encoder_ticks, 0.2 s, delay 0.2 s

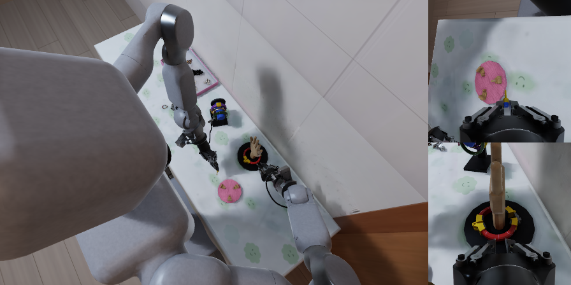R joints 7 51 -87 76 56 3 -25, 466 -27 35, 10 70 -71, 99 -17 -3, 16. L joints -36 -64 139 -111 11 5 -26, 281 59 68, 5 -66 -75, -23 72 -66, 8. Camera 107 -174 1105, 21 31 -93, 83 -56 0
2127,2631,1060,2911,2687,2083,1761,16,1634,1321,3633,788,2176,2103,1747,8

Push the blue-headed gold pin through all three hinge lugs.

2129,2693,1046,2764,2638,2213,1610,16,1616,1268,3652,816,2301,2183,1732,0
